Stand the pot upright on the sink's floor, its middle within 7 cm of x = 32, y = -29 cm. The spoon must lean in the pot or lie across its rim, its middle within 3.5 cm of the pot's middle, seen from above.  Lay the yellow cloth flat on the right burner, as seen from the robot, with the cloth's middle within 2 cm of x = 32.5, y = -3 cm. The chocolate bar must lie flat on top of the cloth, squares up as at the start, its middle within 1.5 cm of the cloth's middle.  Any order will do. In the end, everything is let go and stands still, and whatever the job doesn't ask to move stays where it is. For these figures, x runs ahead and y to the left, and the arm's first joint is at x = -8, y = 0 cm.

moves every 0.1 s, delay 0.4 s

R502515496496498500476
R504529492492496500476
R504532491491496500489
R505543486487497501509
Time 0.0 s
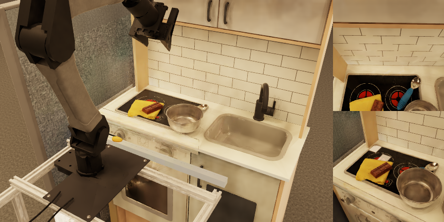C531 R492586488537568563587498450075

R506548486486496500500
R508553485484496500500
R508557483483496500500
R507557482482496500500
R507554482483497500500
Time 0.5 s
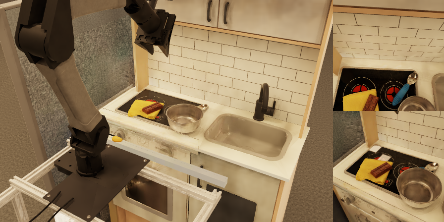C531 R494593485537572559588493453049

R507540486487498499500
R505536486488498500500
R503532486489498500500
R501533485489498501500
R499533484489499502500
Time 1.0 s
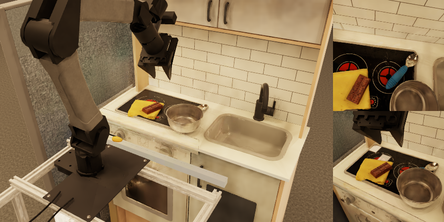C531 R495610480533582547590486460050

R499530485490499503500
R499526487491499502500
R500524488492499502500
R499524487492499502500
R498524487492500502500
